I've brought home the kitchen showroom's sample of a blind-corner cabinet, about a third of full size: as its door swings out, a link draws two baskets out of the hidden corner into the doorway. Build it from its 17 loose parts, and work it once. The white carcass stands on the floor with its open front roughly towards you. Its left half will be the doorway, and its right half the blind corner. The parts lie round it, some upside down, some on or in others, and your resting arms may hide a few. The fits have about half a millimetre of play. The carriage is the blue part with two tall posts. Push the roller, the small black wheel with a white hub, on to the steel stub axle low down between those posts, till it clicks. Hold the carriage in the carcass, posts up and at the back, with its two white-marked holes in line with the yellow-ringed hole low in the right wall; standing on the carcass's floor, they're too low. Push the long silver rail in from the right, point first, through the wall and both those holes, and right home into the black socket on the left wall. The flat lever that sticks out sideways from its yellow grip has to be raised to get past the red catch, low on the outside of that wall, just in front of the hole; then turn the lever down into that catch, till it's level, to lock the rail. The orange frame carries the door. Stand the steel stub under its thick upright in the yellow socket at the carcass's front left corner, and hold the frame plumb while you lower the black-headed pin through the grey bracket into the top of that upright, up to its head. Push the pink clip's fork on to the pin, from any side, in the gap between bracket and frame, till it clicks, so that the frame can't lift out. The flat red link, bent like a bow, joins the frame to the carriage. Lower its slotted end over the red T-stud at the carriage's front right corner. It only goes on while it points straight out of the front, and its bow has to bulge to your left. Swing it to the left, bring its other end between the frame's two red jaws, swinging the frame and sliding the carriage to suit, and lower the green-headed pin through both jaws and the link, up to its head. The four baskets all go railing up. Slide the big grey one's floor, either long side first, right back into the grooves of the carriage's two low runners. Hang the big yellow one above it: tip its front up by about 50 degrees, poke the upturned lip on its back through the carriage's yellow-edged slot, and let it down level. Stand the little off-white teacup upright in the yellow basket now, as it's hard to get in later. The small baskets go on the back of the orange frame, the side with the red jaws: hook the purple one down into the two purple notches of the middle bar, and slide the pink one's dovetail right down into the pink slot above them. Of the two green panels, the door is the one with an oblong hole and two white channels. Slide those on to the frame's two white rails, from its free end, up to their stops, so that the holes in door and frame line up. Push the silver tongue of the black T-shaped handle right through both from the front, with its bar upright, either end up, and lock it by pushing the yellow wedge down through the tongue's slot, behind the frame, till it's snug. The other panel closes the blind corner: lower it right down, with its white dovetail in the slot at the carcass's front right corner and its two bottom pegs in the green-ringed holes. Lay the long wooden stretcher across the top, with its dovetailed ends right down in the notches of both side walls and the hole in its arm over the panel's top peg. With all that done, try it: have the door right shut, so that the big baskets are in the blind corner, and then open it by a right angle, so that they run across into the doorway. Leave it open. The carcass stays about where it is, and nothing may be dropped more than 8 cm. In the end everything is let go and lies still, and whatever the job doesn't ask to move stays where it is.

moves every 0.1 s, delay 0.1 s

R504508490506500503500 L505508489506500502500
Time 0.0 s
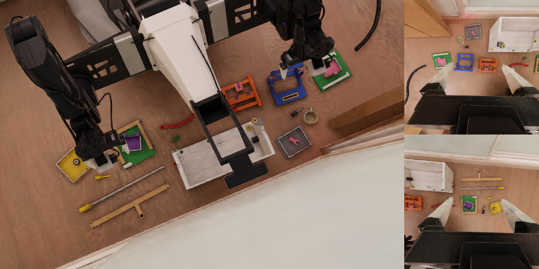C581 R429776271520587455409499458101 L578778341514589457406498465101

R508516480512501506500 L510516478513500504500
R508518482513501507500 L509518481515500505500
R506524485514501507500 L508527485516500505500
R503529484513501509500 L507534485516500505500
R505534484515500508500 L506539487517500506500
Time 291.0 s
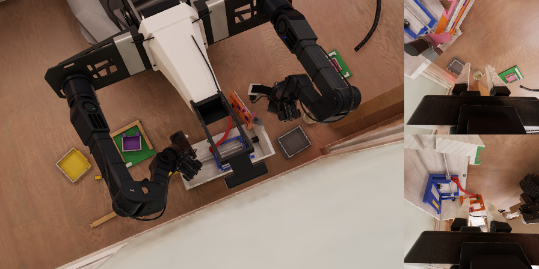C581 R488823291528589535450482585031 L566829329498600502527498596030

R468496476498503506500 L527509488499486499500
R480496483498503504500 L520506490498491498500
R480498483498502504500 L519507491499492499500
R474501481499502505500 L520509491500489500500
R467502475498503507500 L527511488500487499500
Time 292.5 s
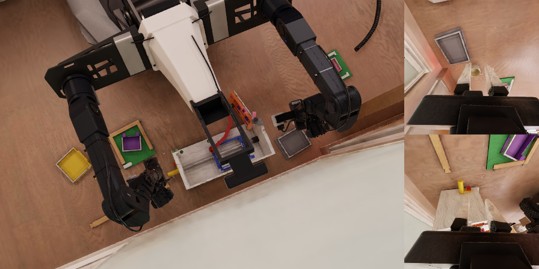C581 R460838268510596527464479591031 L588843315497600500475499597026

R499503502 L513525487501486499500
L513525486500489499500
L505522491500492499500
L499520493500493499500
L497518493500495499500
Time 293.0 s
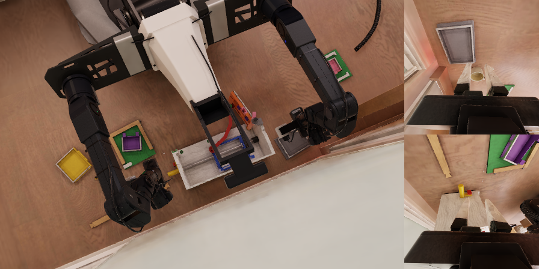C581 R459840267509596527464478591031 L593852310499600500456499590026

L496516493500497500500
L496513494500497500500
L497511495
L498509496500498500500
L499509496500497500500
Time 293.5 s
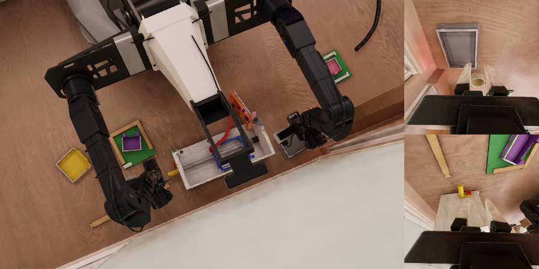C581 R459840268509596527464478591031 L591857307499600500452500588026

L498508497
L498508496500498499500
L498507497
L499505498
L500503500
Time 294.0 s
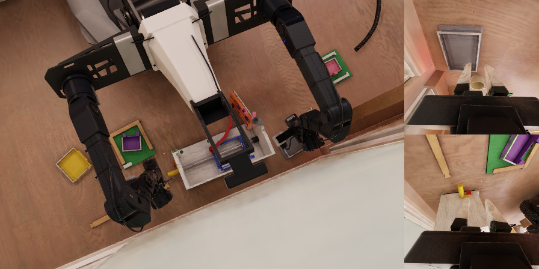C581 R459840268509596527464478591031 L591859306500600500449500586026

hold
hold
hold
hold
hold
hold
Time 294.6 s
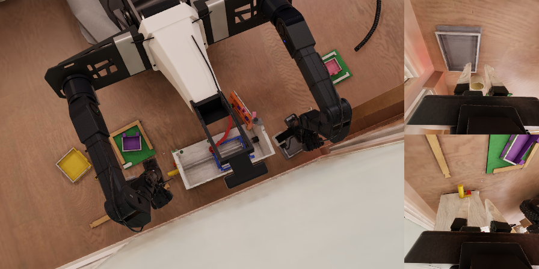C581 R459840268509596527464478591031 L591860306500600500449500586026

hold
L500509498
L500516498
L499520501
L498518503
L498514503
L499510501
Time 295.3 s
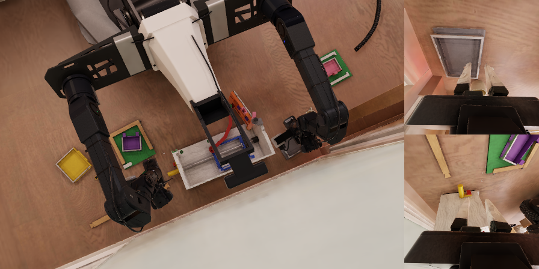C581 R459840268509596527464478591031 L591866305500600500449500586026

L499508501
L500507501
L500507501
L500508501
L499508501
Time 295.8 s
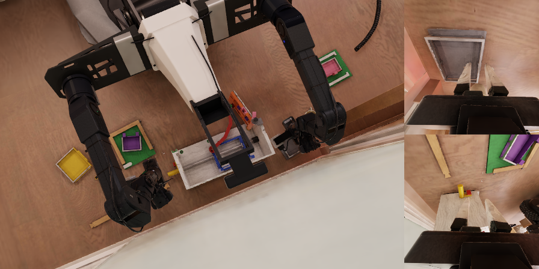C581 R459840268509596527464478591031 L591870305500600499449501586026

L499505502
L500502502
L500501501500500500475
L500500500499500500475
L500500500500500500487
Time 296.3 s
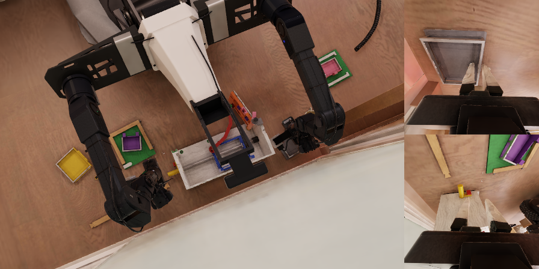C581 R459840268509596527464478591031 L590871305500600500449500586008

hold
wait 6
R485503502500504506500 L501486501
R470506503500507511500 L503472502
R469505505500506511500 L504470501
R471505505500505511500 L506466498497501500497
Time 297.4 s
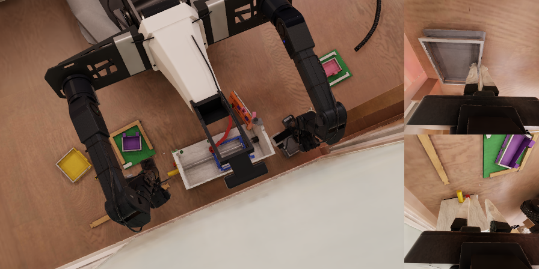C581 R453841268503596527471475592031 L590867307500600501449499586004

R473505504500505511500 L507463501496502500497
R470506503500506512500 L509458504496502500497
R478504503501504508500 L508468500496501499497
R478503503501504508500 L502468496495502499497
R474504504500506510500 L494465495494503500497
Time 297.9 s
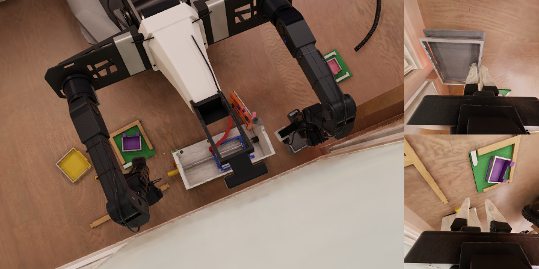C581 R442843269490596527482472594031 L591852309498600497451502587004

R469505505500507512500 L490459496494503500497
R477504505501504508500 L493468494495502499497
R478504503501504508500 L490469492494503499497
R474504503500505510500 L486467492494503498497
R470505503500506512500 L482462492494503499497
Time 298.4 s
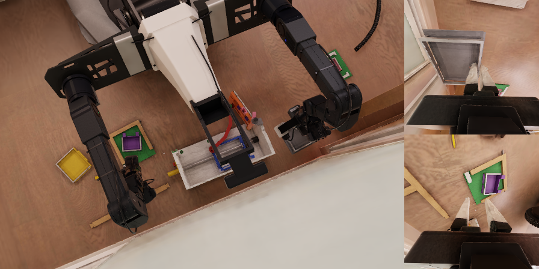C581 R431845271478593529495470595031 L588838309499600491454507588004

R479504503500505508500 L487471491494502500497
R478504503500505508500 L484474489494502499497
R474504502500506510500 L478475490494502498497
R468505503500506512500 L469472488493503500497
R478504503500504508500 L479479491495502500497
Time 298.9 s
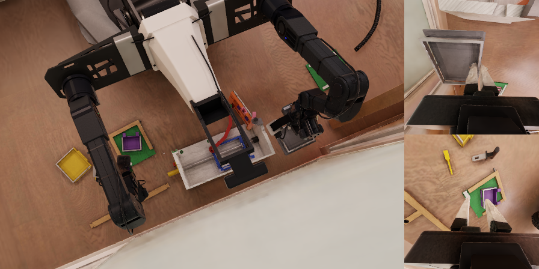C581 R420847272467589531509470595031 L579826306501599485458514589004

R479503503501504508500 L476486490495502500497
R475504502500506509500 L471491488495502499497
R469505502500507511500 L460493487495504501497
R477503503500505509500 L470497493498503501497
R478503502500504509495 L470498493498503500497
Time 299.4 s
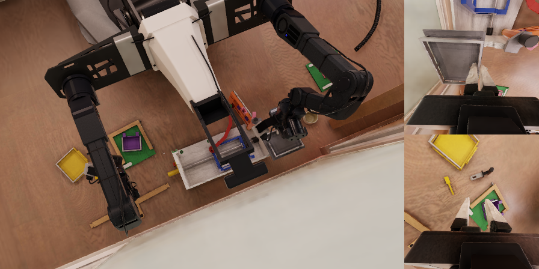C581 R408849273457583535521472594031 L567820300503597477461522590004

R475504501500505509495 L468498489497502499497
R470505501501507511500 L459498485496503500497
R478503502501505508500 L470500490498502500497
R479503501500505508500 L469502491499502501497
R475503500500506510500 L466502490499502499497
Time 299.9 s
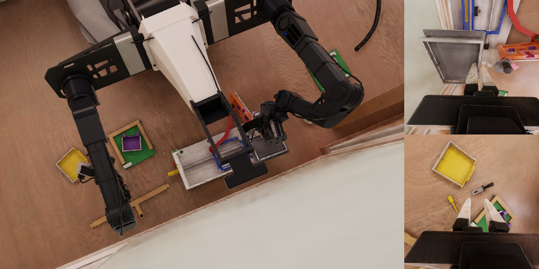C581 R398850274449576539532475591026 L553820296504597474465526590004

R470503500500506512500 L459501487498503500497
R478503501501504508500 L468502492
R479503500501505508500 L470507497
R476503498501507509500 L467511500500500499497
R471503497500507511500 L459513500501501500497
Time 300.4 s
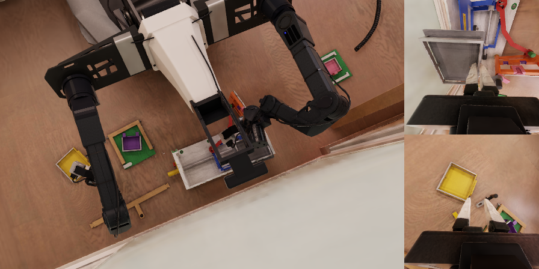C581 R388852274442568545544479588026 L540821292505596472467528590004

R479502499500505508500 L469510503
R481502498501505508500 L475513511503501501497
R478502495501506509500 L478518519505499500497
R474504492500507511500 L473522523506499500497
R481503495500505508500 L479517519505501500497
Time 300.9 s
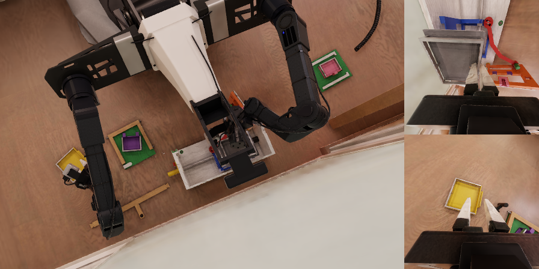C581 R377853272437558552555486582026 L527827296505597477465524591004

R484507490500505506500 L485520518506501501497
R483510484500507507500 L489526519507499502497
R481514479498508509500 L490531520508498501497
R484511485499506507500 L494526519507500500497
R490513487499504503495 L493522516506500501497
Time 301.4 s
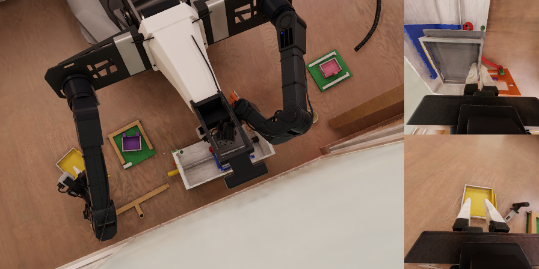C581 R370856265436550558564494576026 L520837304503599487464513592004

R494514487498503502495 L494519513506499501497
R496514486497503502500 L495518510505499500497
R497511490498503501500 L496515509504500500497
R496509492 L496512508503500501497
R496507494499502501500 L498510506503500501497
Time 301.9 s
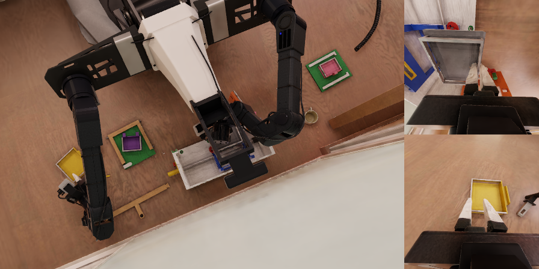C581 R368862259437550560568497573022 L518845309501600494463506593004

R497506495 L498508505
R497505495499502501500 L499507504502499500497
R497505496 L498507504
R497505495 L498507504502499500497
R498504497499501501500 L498506504
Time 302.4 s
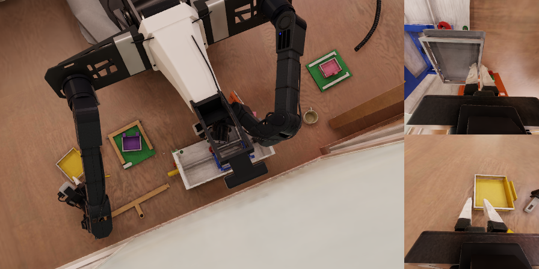C581 R367865257438550561569499572022 L517848311501600498462502593004

R498502498 L499504502
L500502501
hold
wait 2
L501503498
L502505497501500500497
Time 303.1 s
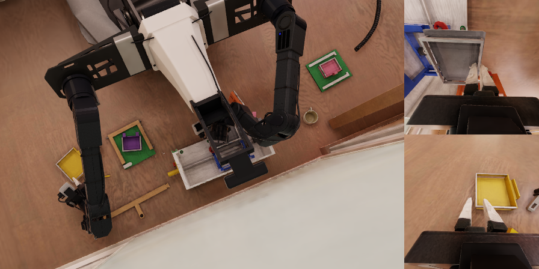C581 R367865256438550561570500572022 L516850312500600499462501592004

L503507497
L502507497
L502506498
L501504499
L501505499
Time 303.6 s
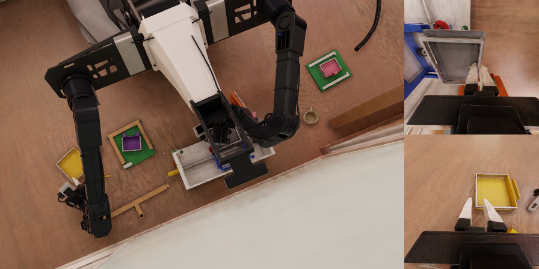C581 R367865256438550561570500572022 L517852310500600499461501592004

L501506499501502501497
L501505499
L502504500
L500504499
L500503500
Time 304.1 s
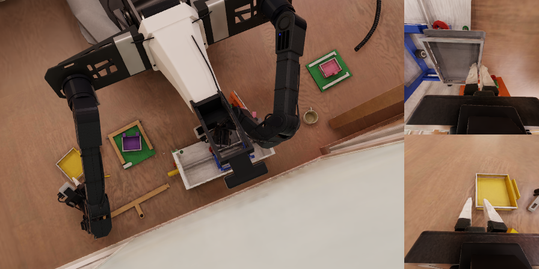C581 R367865256438550561570500572022 L517854310500600500462500592004

hold
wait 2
L501501499
L502501498
L502500496
L503500494499500500497
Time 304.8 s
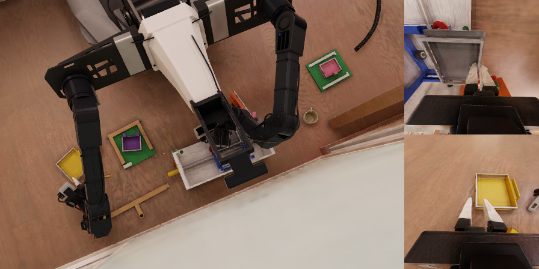C581 R367865256438550561570500572022 L517855309500600500462499593004

L504500493
L504501492
L504501492
L505500491
L500500500500500500497
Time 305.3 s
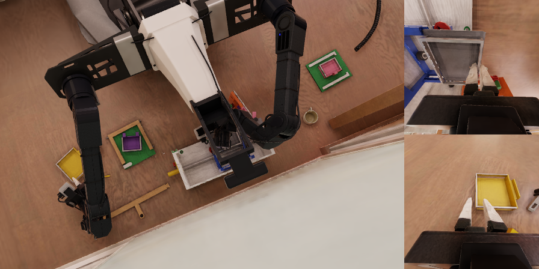C581 R367865256438550561570500572022 L518855308500600501464499593004

hold
hold
L501500498
L500498499
L499497499498497500497
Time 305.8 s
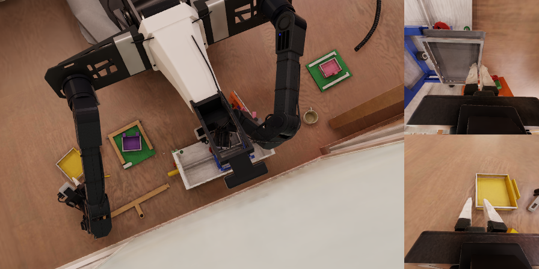C581 R367865256438550561570500572022 L518855308500600501464499593004

L498498499
L498500500
L500502501
L502503501
L503502502
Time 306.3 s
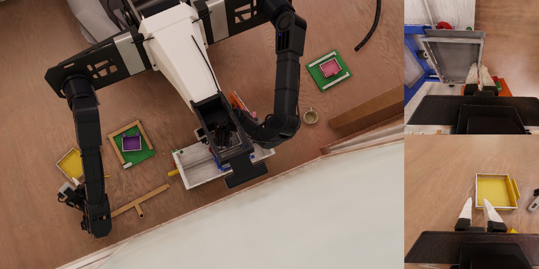C581 R367865256438550561570500572022 L518855308500600499462501592004

L503500502
L503500501
L504499502
L502498502
L501497502
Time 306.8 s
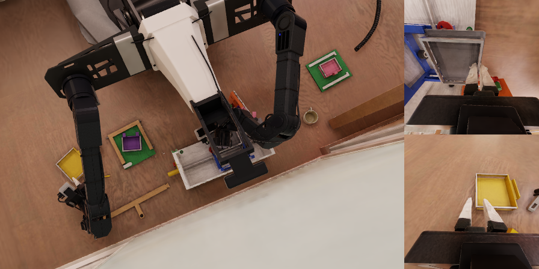C581 R367865256438550561570500572022 L518855308499600499461501592004

L499496500
L497496498
L497497499
L498499499
L500500499
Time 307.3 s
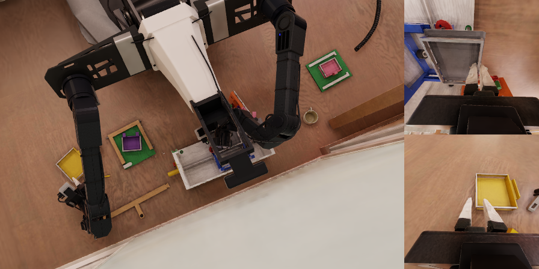C581 R367865256438550561570500572022 L518855308500600500461500592004

L503501499
L504502499
L503501497
L503499495
L504499493
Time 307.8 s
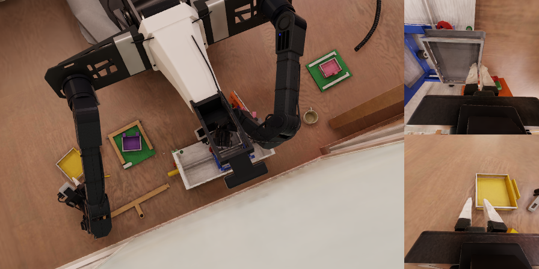C581 R367865256438550561570500571022 L518855308500600500461500592004

L505499491
L504499491
L504499492
L503499495
L502499497
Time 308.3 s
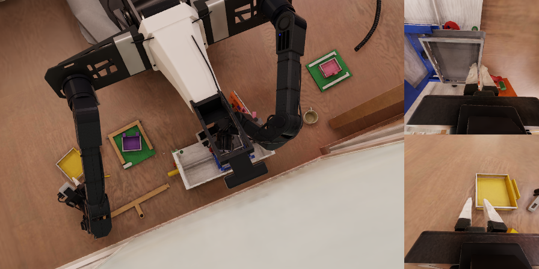C581 R367865256438550561570500571022 L519855305500600499461500592004

hold
hold
hold
hold
hold
hold
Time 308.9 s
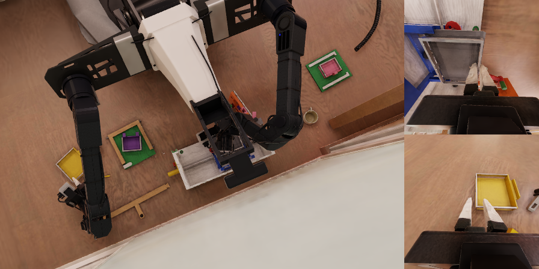C581 R367865256438550561570500571022 L520855304499600500462500592004

hold
hold
L500500499500500499514
L499500499500500500507
hold
hold
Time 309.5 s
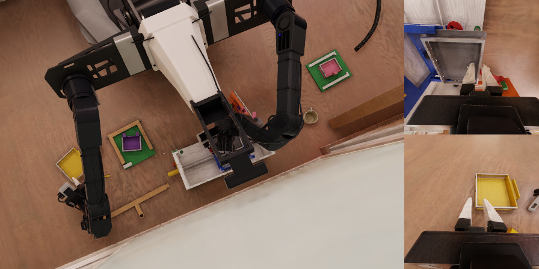C581 R367865256438550561570500571022 L520855304500600499461500592012

L500500499
L501500497
L502500494
L503500492
L504500491
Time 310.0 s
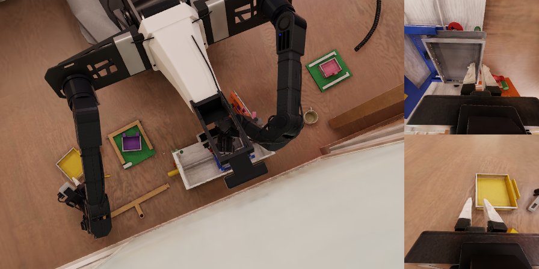C581 R367865256438550561570500571022 L520855303499600500462499593011

L505500490
L506500488
L506500487
L506501488
L505501488
